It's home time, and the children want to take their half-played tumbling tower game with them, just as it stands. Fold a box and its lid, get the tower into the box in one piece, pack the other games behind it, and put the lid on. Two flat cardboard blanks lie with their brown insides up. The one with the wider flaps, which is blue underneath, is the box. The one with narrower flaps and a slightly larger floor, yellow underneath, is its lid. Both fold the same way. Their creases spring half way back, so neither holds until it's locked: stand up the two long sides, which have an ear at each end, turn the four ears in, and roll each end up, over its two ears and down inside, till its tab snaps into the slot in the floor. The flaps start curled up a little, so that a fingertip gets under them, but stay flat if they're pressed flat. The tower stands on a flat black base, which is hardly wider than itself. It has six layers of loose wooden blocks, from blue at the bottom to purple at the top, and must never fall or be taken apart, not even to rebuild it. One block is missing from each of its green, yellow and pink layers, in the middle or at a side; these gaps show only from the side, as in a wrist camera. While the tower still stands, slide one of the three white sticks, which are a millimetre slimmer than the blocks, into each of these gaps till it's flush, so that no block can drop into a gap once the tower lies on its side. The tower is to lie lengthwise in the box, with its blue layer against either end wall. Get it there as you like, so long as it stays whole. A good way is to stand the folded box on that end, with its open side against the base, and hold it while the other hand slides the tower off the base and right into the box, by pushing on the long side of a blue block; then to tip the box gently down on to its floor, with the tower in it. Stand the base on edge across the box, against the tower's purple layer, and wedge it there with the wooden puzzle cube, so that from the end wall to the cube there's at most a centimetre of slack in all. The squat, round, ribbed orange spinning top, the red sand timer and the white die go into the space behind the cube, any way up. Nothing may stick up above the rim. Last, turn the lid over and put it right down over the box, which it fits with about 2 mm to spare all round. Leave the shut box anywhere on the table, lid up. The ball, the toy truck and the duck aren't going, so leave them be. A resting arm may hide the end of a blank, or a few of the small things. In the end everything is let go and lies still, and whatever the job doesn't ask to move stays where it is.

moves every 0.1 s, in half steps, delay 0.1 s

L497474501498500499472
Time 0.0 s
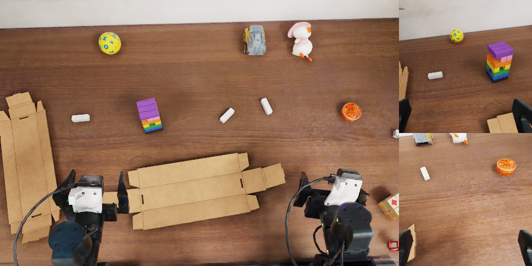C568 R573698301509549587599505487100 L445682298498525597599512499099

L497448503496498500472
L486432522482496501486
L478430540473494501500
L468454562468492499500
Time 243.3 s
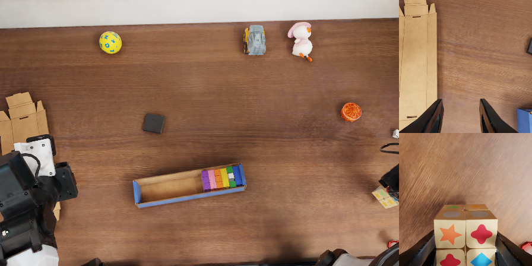C568 R617709294515598511559500419050 L424679300484576563598502522036

R471472560504490495500
R469474556502490495500
R461472559502488496500
R449470569502484495500
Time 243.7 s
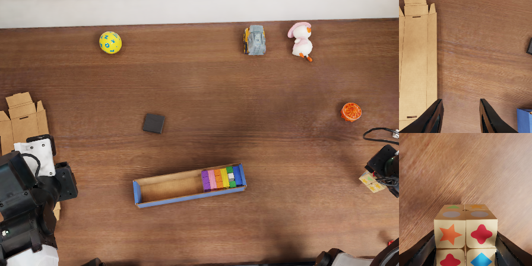C568 R608707304513598513568501427050 L424679300484576563598502522036

R468472552502490495500
R464474547502492495500
R457474549502490495500
R441472559502484495500
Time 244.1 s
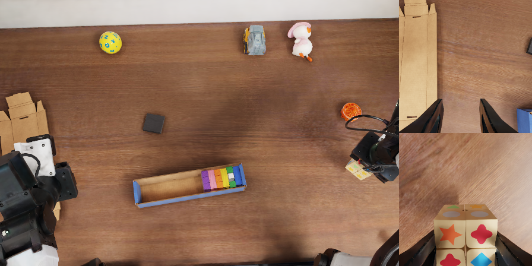C568 R601706311511598514574501432050 L424679300484576563598502522036

R460474546503490493500
R457474542503490493500
R449474541503490493500
R434472550503486493500
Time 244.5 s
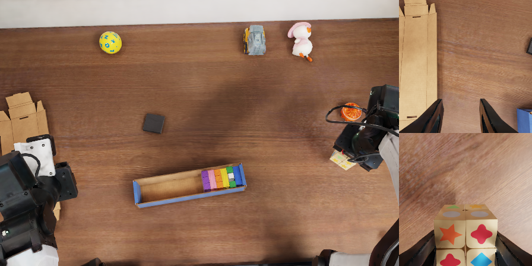C568 R591705317509599514580501440050 L424679300484576563598502522036

R452476540505490494500
R451476535505492494500
R442476533505490494500
R426474537505486494500
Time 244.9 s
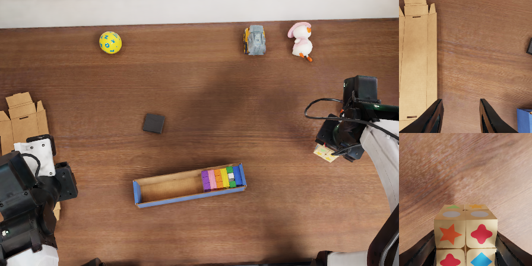C568 R580703321508599515585501447050 L424679300484576563598502522036

R449476530504492495500
R449476526504492495500
R439474523505490494500
R421474526505484494500
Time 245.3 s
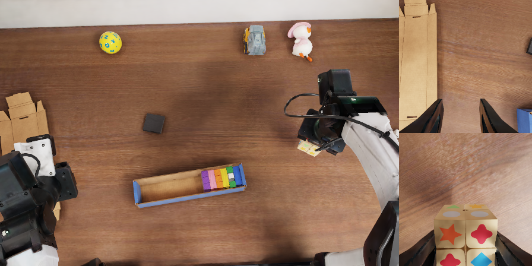C568 R570702324507599516589501455050 L424679300484576563598502522036

R439476523507490494500
R441476520507492494500
R434476515505490494500
R419474514506486496500
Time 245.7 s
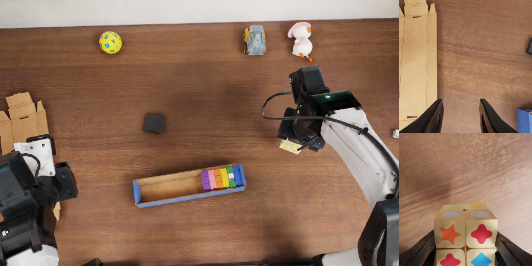C568 R558701325506599516593501463050 L424679300484576563598502522036

R443478516506492496500
R443478510506492496500
R435478504507490494500
R417476500509486495500
